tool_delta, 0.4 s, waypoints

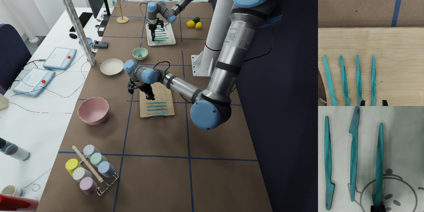R -57 970 1458, 0 100 1, 14 1 -99, 10. L -43 906 699, 37 93 3, -7 0 100, 27. Camera 994, 0 82 57, 100 0 0

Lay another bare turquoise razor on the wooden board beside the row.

R502541429500500528490 L475574468488500470499
